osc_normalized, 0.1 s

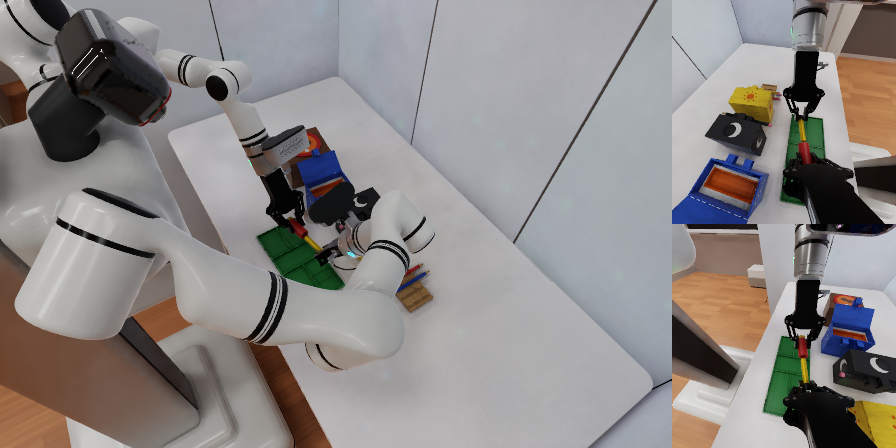R 303 -59 91, -12 55 -83, 97 22 0, 15. L 285 37 95, 10 -49 -86, -98 -21 0, 22. Camera 66 -501 847, 31 52 -80, 85 -52 0

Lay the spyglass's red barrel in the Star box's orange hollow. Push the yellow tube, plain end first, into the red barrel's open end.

[-0.004, 0.011, 0.002, 0.000, 0.000, 0.000, 1.00, 0.000, 0.000, 0.000, 0.000, 0.000, 0.000, 1.00]
